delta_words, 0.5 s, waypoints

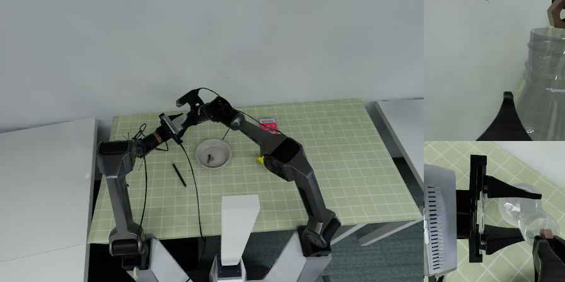R -104 760 634, -46 75 47, 71 0 70, 7. L -141 825 672, 70 11 70, 53 58 -62, 49. Camera 930, -2 82 56, 100 3 0

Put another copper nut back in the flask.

R left 2 up 6 away 2 tipaway 1 tipleft 1 close 5 L close 5
